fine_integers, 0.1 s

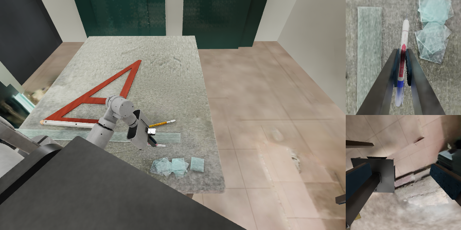R 417 -414 257, 3 3 -100, 1 -100 -3, 94. L 394 322 92, 19 -35 -92, -89 -46 0, 9. Base. Head 29 48. Camera 51 28 814, 58 31 -75, 47 -88 0
41656,-41352,25684,-31143,-212,-506,9400,39402,32249,9179,24736,-14975,5104,888,0,0,0,4977,8456

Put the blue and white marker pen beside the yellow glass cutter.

41657,-41349,25686,-31147,-206,-505,9400,39512,32008,9227,24710,-15060,5124,0,0,0,0,4972,8458
